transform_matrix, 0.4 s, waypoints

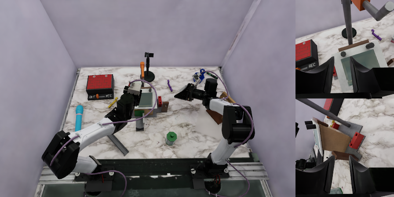R 408 -163 144, 48 84 -25, 46 -48 -75, 31. L 374 96 234, 97 -20 -13, -22 -97 -13, 33. Camera -158 45 954, 56 -2 -83, -2 -100 2
right matrix: 0.748 0.457 0.482 0.408 -0.245 -0.485 0.840 -0.163 0.617 -0.746 -0.251 0.144; gripper: 0.031
left matrix: 0.100 -0.217 0.971 0.374 -0.151 -0.968 -0.201 0.096 0.984 -0.126 -0.129 0.234; gripper: 0.033

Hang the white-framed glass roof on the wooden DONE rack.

right matrix: 0.844 0.481 0.236 0.414 -0.136 -0.233 0.963 -0.123 0.518 -0.845 -0.132 0.167
left matrix: 0.063 -0.204 0.977 0.378 -0.127 -0.973 -0.195 0.093 0.990 -0.112 -0.087 0.250
